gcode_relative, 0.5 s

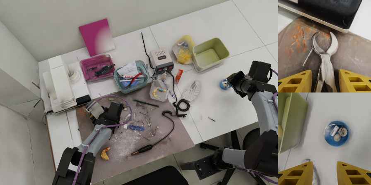R 298 -532 137, 50 -24 -83, -85 -35 -40, 24. L 429 124 14, 67 36 -65, 48 -88 1, 29. Camera 90 23 959, 36 -14 -92, -36 -93 0

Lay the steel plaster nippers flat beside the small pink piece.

T1 G91 G1 X0.0 Y0.0 Z0.0 A0.0 B0.0 C0.0 S23.9
T2 G91 G1 X-22.9 Y2.0 Z66.3 A-3.5 B-5.2 C-1.9 S0.0
